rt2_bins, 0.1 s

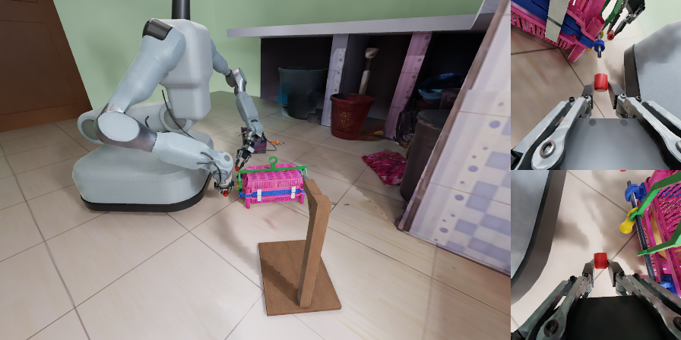R 156 -165 66, -5 51 -86, 99 11 0, 24. L 195 63 85, -33 -77 -55, -76 -13 64, 24. Camera 328 -1060 712, -2 87 -49, 100 3 0

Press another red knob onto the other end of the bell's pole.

0 137 111 130 128 129 130 255 129 124 128 130 128 131 255
